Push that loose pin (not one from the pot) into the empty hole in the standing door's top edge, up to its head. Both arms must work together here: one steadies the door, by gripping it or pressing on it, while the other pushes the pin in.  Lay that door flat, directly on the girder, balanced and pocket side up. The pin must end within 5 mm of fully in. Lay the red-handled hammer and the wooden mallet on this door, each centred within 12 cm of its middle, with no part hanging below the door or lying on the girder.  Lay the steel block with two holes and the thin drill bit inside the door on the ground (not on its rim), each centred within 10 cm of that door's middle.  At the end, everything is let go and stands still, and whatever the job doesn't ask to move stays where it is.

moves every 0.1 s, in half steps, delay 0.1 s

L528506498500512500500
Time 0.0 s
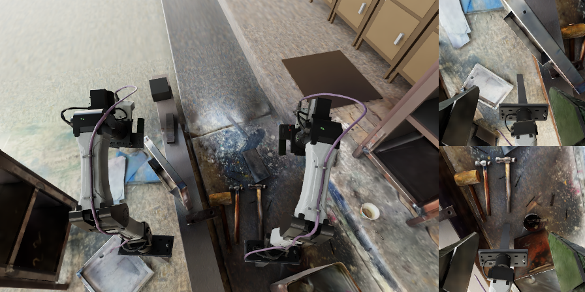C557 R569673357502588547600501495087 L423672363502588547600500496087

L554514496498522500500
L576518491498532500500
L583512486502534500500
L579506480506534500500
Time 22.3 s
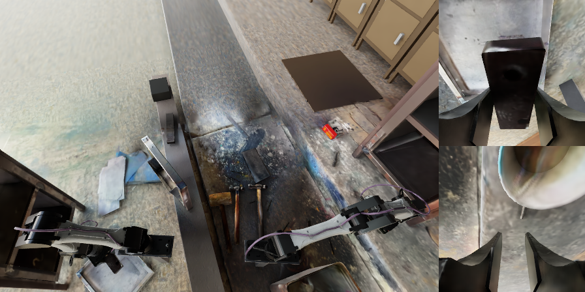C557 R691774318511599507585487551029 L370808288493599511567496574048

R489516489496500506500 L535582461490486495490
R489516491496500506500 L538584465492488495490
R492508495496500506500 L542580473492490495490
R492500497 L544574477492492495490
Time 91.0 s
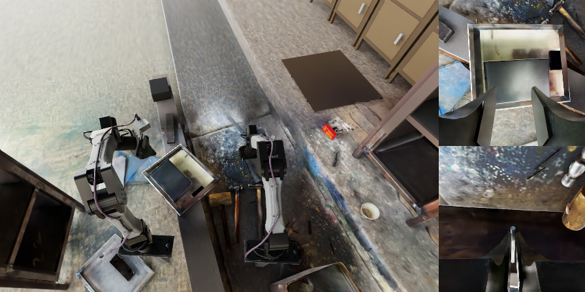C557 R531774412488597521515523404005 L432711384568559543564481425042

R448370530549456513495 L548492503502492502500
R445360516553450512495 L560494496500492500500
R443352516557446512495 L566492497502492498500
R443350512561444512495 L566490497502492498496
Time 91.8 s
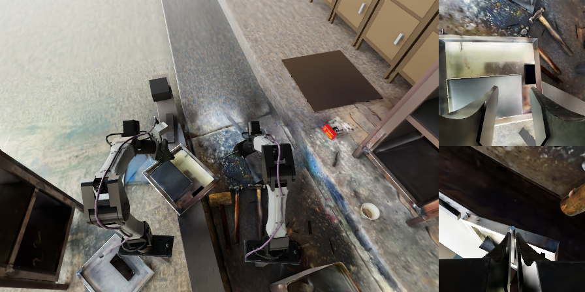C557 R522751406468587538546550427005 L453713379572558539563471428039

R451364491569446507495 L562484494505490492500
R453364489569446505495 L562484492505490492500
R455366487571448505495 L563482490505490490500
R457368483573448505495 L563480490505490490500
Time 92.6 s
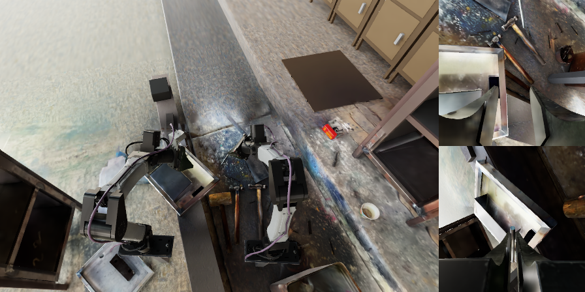C557 R515729393446567550567571478005 L475714368578552535559456432039

R464384466576452503495 L559472482507490483500
R465386464578452500495 L559472480505490482500
R465386462580454500495 L557470480505490482500
R467390458580454500495 L555474488507490481500
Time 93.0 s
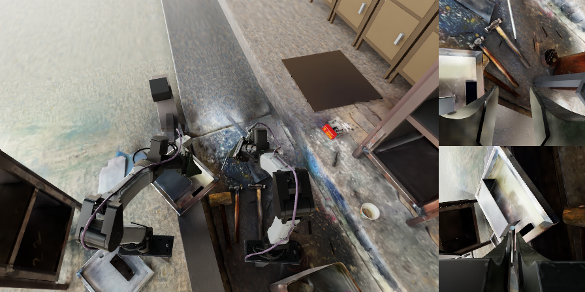C557 R513722386438558553569572503005 L483714361581548533556450434039

R469396458580456500495 L554476496509490483500
R474408476568464501495 L541476507511490487500
R476414478564468501495 L535476518513490489495
R477418480560470502495 L530478522513490491495
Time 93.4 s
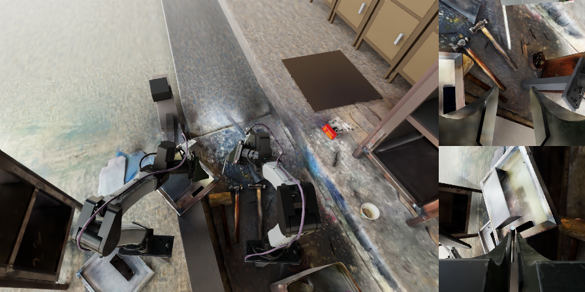C557 R511716379430547553568568529005 L491714357584544531553444436038

R478422473558472502495 L531484520512490493500
R478422479556476502495 L525492518510492493500
R479430489548480503495 L523498520510492495500
R482436497540484505495 L520500523510492497500
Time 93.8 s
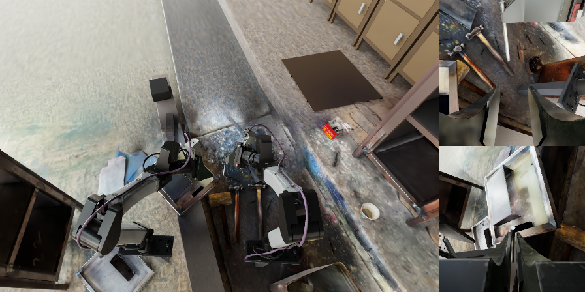C557 R510713375426542552565563542005 L494713357585542532552443436035

R484440501536488505495 L522498525512492497500
R484442501534490506495 L522496525512492497500
R486444501532490506495 L522494527512492497500
R486444501532490506495 L520492525512492497500
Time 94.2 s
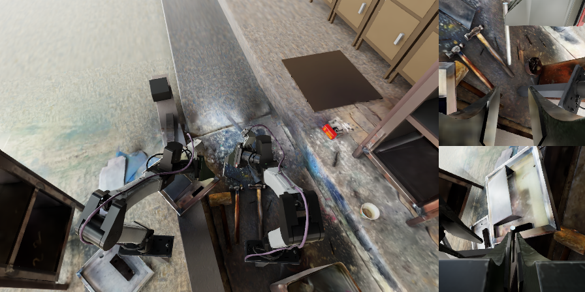C557 R510712375425540552564561546005 L497715358585542532552442437035

R486446503530492504495 L516486523514492497500
R490458507524494504495 L512482523514492497500
R494476506516496503495 L510480523514492497500
R498490506508500501495 L510480521514492497500
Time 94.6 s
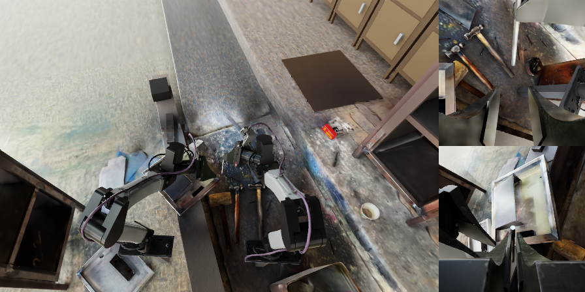C557 R508706375422533553561557555005 L498716358585543532552442437035

R500498504 L510480521514492497500
R502500504 L507482520512494495500
L505484516510496497500
L503490510506498498500
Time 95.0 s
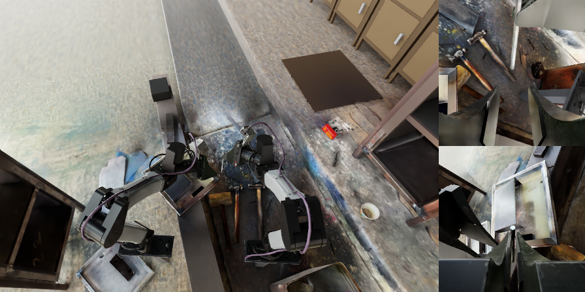C557 R508705375421531554561555557005 L499714361584540536554445436035

L500494504
hold
hold
hold
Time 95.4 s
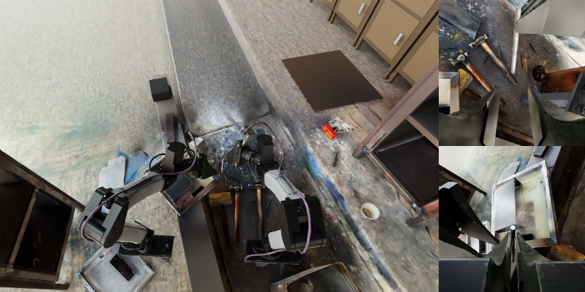C557 R508705375421531554561555557005 L499714361584540537554445436035

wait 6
L515504507
L525510514
L527510518
L527510520
